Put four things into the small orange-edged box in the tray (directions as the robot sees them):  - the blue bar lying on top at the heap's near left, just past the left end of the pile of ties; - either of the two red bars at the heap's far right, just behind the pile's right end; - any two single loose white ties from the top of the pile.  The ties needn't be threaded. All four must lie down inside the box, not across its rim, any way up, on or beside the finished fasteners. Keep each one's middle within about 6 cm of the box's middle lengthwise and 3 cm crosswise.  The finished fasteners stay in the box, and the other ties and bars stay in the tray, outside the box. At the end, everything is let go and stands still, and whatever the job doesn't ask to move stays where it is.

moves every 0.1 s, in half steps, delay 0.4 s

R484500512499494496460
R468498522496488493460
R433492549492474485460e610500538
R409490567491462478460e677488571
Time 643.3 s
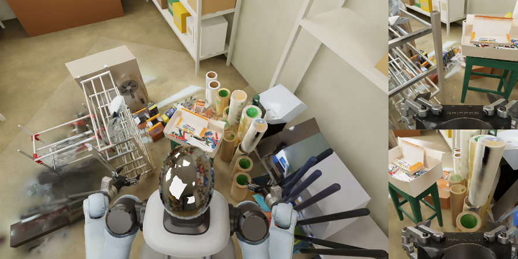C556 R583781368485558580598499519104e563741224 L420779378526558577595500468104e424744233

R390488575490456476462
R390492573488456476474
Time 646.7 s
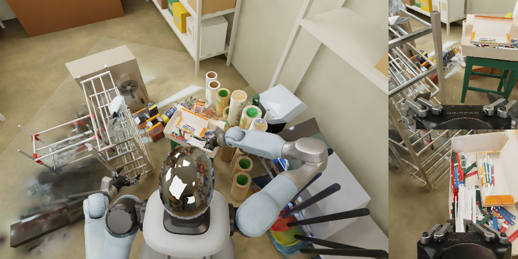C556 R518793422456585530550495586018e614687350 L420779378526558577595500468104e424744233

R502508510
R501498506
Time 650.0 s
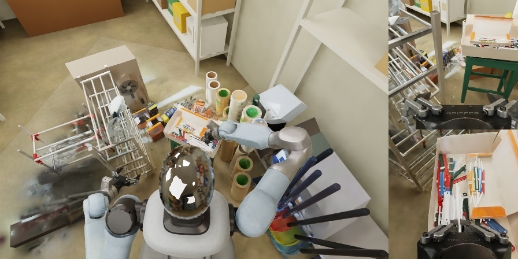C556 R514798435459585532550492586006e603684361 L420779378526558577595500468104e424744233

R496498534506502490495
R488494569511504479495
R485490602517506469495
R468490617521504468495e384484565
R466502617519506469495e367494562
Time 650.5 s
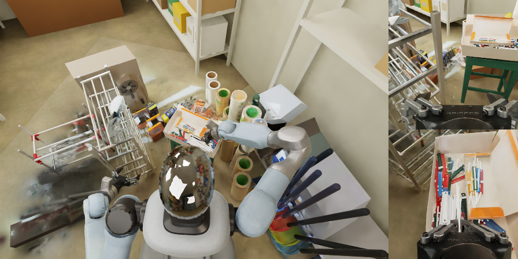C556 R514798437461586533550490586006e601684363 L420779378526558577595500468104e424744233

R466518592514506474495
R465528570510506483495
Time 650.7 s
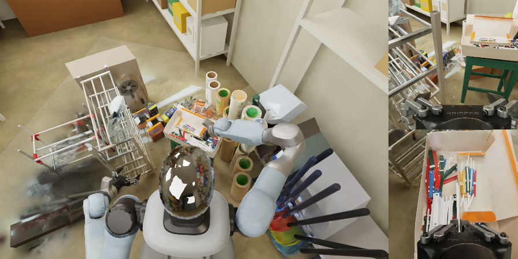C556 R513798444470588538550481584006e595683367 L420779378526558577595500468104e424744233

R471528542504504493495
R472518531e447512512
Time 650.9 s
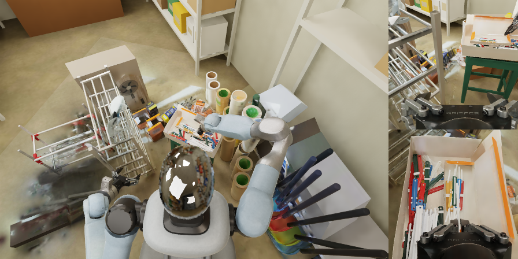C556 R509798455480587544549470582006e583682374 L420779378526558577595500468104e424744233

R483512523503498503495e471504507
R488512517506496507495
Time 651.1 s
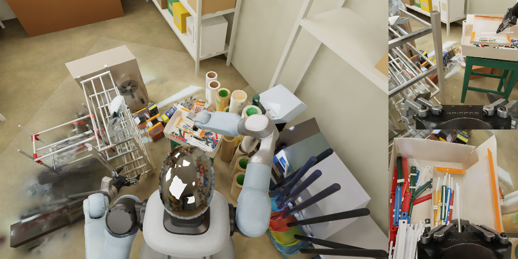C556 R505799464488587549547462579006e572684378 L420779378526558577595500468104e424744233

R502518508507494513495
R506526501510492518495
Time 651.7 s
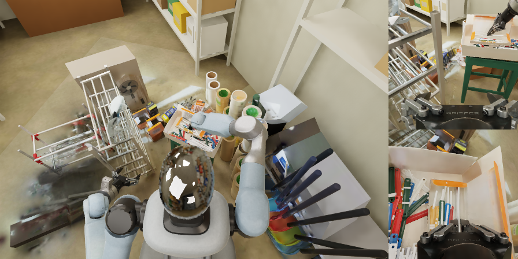C556 R498805470481582553547460579006e565689380 L420779378526558577595500468104e424744233

R500496502
R500496502
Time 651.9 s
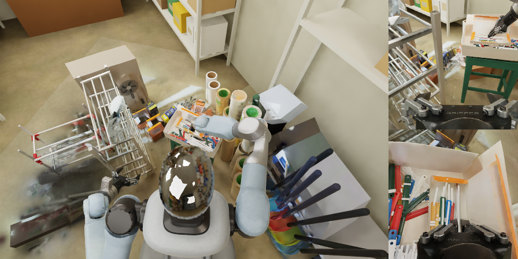C556 R499807470479581555547460578011e568691379 L420779378526558577595500468104e424744233

hold
hold
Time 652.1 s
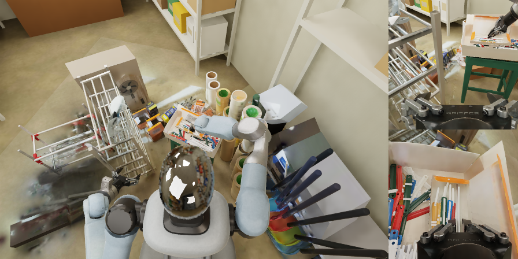C556 R499807469478581554547460578013e568691379 L420779378526558577595500468104e424744233

R504480489498500500500
R503460477494500499500
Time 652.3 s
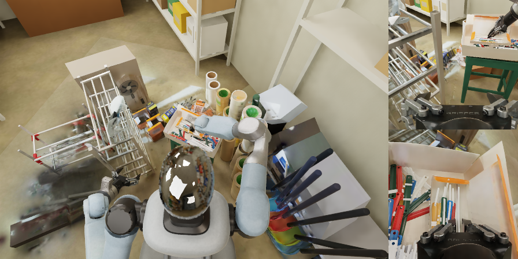C556 R499807470478581554547460578013e568691379 L420779378526558577595500468104e424744233

R484448448481498507506
R463450422468496514506
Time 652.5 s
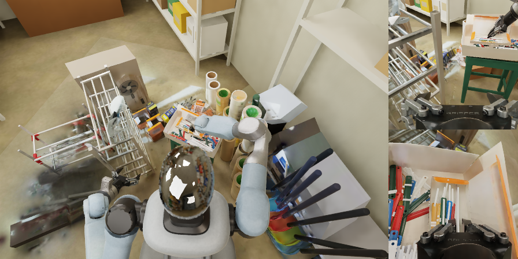C556 R499806470478581555547460578013e568690379 L420779378526558577595500468104e424744233

R451472413457494518500
R440494413448494525500
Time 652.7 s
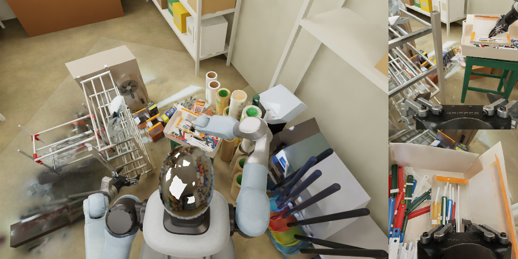C556 R500804468479582553548461579013e569688379 L420779378526558577595500468104e424744233

R454522437459496518500
R469542456471498509500
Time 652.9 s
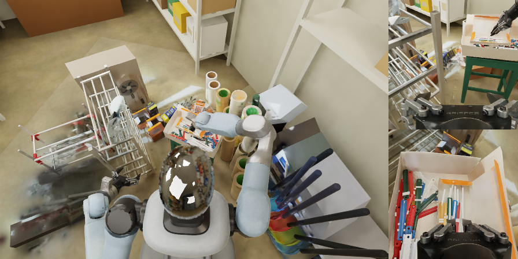C556 R497799461476586545548470582016e572684378 L420779378526558577595500468104e424744233

R480556466478498503500
R490556482484496502500
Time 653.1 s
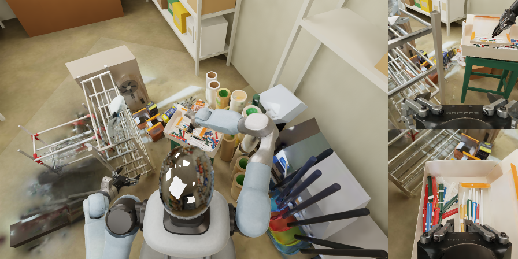C556 R491797451468590529548489587018e572682378 L420779378526558577595500468104e424744233

R501536496492498500500
R505514503
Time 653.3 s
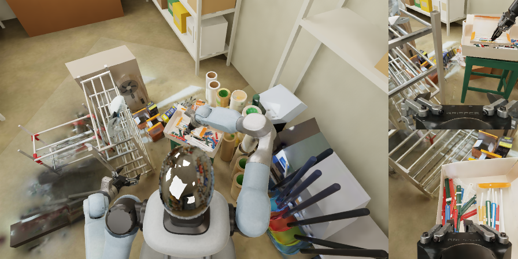C556 R487799445462591516547504588018e570684378 L420779378526558577595500468104e424744233

hold
hold
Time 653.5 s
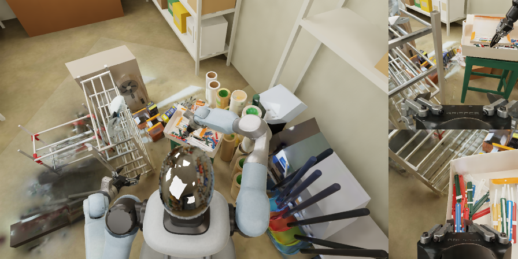C556 R484804442461591508545511589018e567687379 L420779378526558577595500468104e424744233

hold
hold
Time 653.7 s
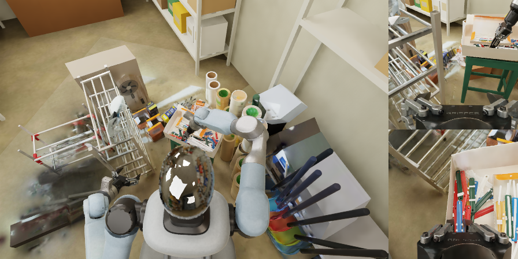C556 R485807441461592506545513588018e565690380 L420779378526558577595500468104e424744233

hold
hold
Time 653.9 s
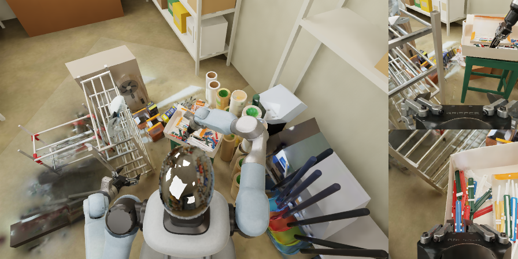C556 R485807442461592506545513588018e565690380 L420779378526558577595500468104e424744233

hold
R498518499
R494532499
R495534497
R496526501
R499514502500502500482
R500506500500502500482
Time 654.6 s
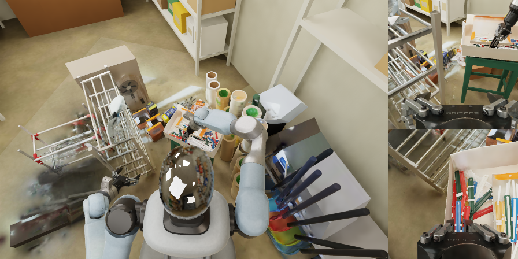C556 R484809442461592506545513588018e564691380 L420779378526558577595500468104e424744233

R500500500500500502489
R500500500500500502490
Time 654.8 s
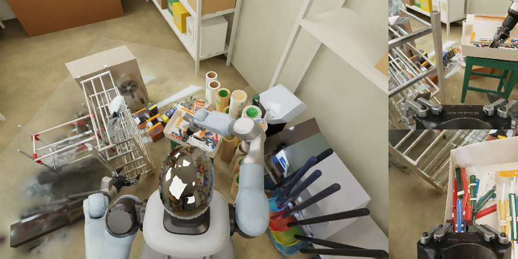C556 R484812441461592506545513588018e563693380 L420779378526558577595500468104e424744233

R500500500500500500490
R498496500506502509490
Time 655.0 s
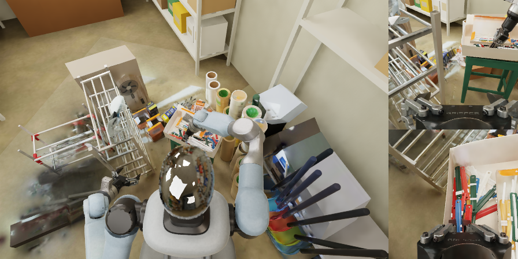C556 R484814441461592506545513588012e563694380 L420779378526558577595500468104e424744233

R494492501510504518490
R487494499505502513490
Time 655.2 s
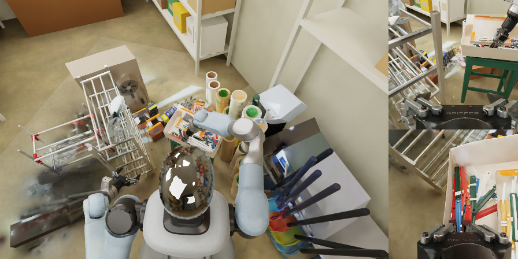C556 R484814441461592506545513588011e563694380 L420779378526558577595500468104e424744233

R479496497
R475490506
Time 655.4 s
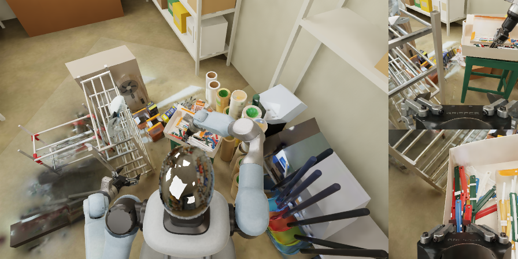C556 R484813442460591508545513588011e564694380 L420779378526558577595500468104e424744233

R478490509
R484472512505500495490
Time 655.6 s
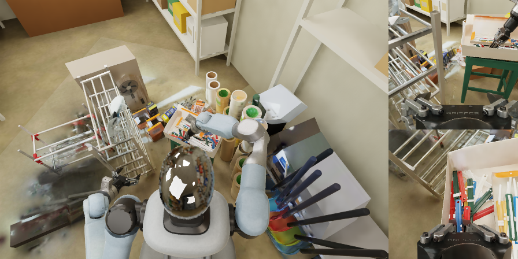C556 R484813442455589511546512588011e567695379 L420779378526558577595500468104e424744233

R493456514511500487490
R489448513514498489490
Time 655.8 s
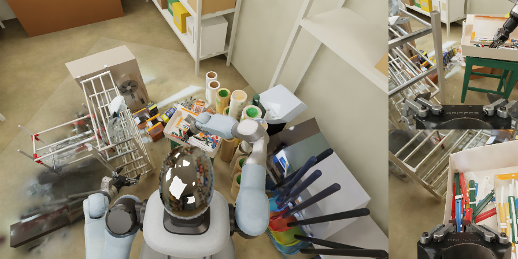C556 R482813442454588511545512588012e567695379 L420779378526558577595500468104e424744233

R487456505512498491490
R494478499507500494490
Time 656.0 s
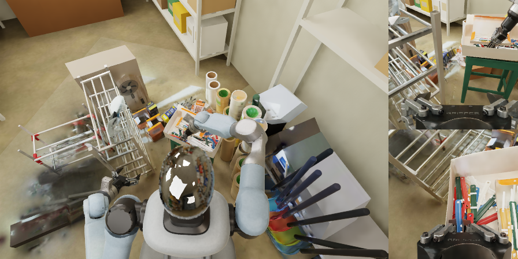C556 R480812443455589512546512588012e565694380 L420779378526558577595500468104e424744233

R493490497
hold
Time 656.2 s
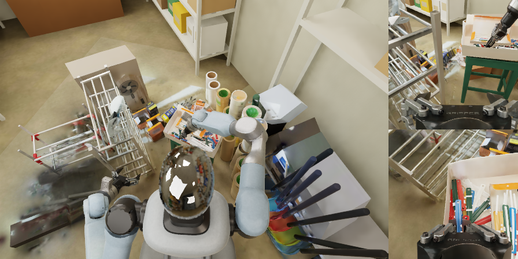C556 R480807445460590516546505588012e565691380 L420779378526558577595500468104e424744233

hold
hold
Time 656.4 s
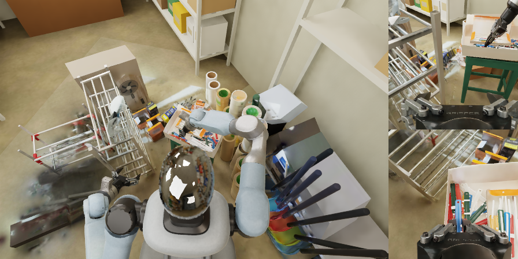C556 R479804446463591519546500589012e565688380 L420779378526558577595500468104e424744233

R511494522507500494490
R523488544514502489490
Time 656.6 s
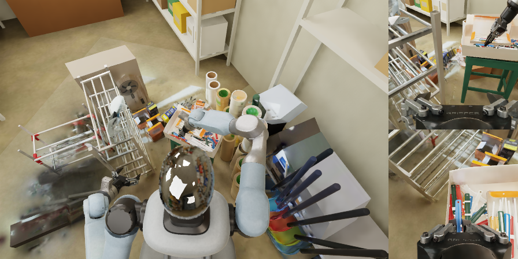C556 R479803446463591519546500589012e565687380 L420779378526558577595500468104e424744233

R547480584526508478490
R564476612536510469490
R554494598531506474490
R542518572523504482490
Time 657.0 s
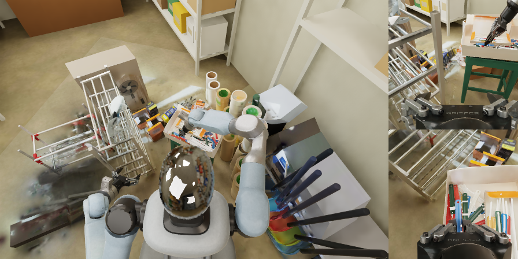C556 R480803448465591522546496589012e564687380 L420779378526558577595500468104e424744233

R532538548513504487490
R522544532510502489490
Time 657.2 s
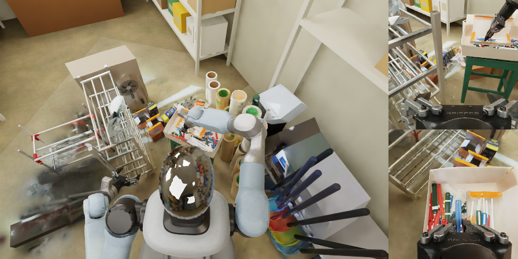C556 R486801458475591533548482586012e562685380 L420779378526558577595500468104e424744233

R512526518505500495514
R507510504501500498508
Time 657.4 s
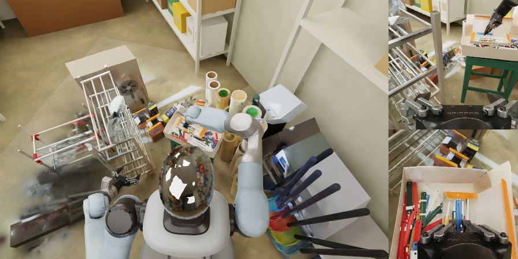C556 R491800467483589543548469582012e558686381 L420779378526558577595500468104e424744233

R501498506502500500505
hold
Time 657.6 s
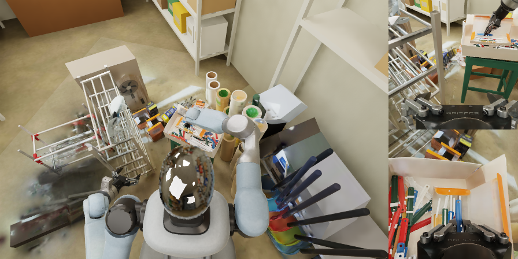C556 R493804472487587547547464580012e556689381 L420779378526558577595500468104e424744233

hold
hold
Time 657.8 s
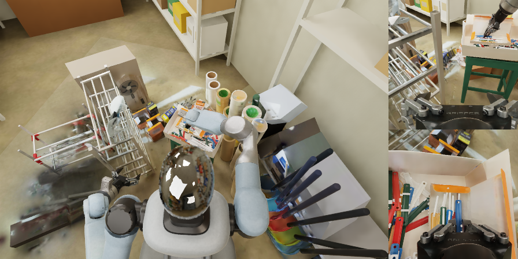C556 R494806473489587548546462580016e555691381 L420779378526558577595500468104e424744233

R498478490501500504500
R497458478502498508500
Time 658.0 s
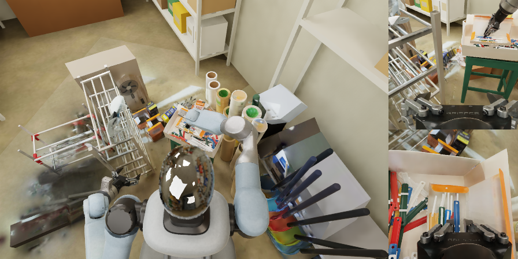C556 R495806473489587548546462580019e554691381 L420779378526558577595500468104e424744233

R528446454498508511500
R560446432495518512500
R589464417490526511500
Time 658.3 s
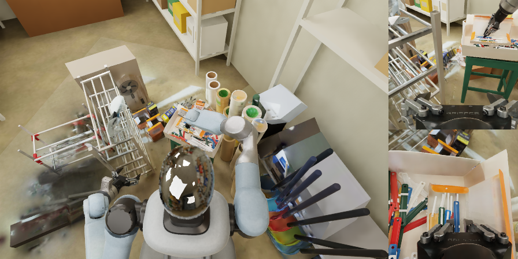C556 R494806473489587548546462580019e555690381 L420779378526558577595500468104e424744233

R601478414488532509500
R597496424485534508500e584476464
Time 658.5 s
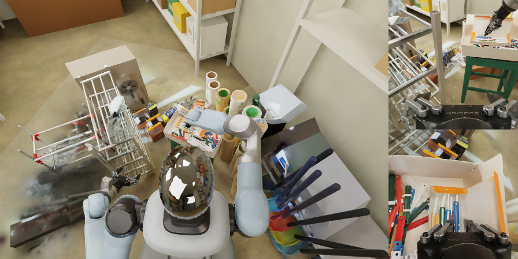C556 R496801470487586549549463579019e561687380 L420779378526558577595500468104e424744233

R586506437486534510500e562478469
R577524453487534507500
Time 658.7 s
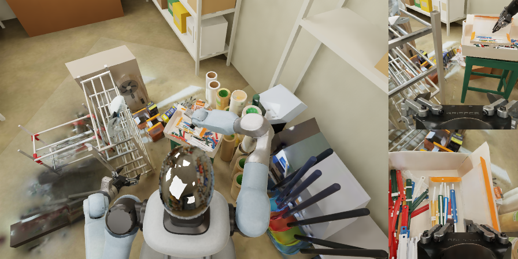C556 R504796464488587549557466575019e572682378 L420779378526558577595500468104e424744233

R575540462486536503500
R554542469486532503500
